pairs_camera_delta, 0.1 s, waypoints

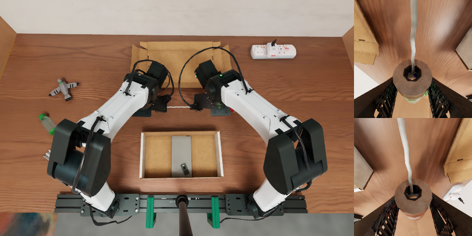R 169 -48 750, 28 13 95, -1 -99 13, 53. L -149 -44 749, -33 13 93, 1 99 -14, 53. Camera 790, 1 -32 -95

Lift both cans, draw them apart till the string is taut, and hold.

R: position x=+4 y=+0 z=+1 rotation rx=+0.9 ry=+0.8 rz=-0.4 grip=-13 | L: position x=+0 y=-1 z=-1 rotation rx=+0.1 ry=-0.1 rz=-0.2 grip=-13
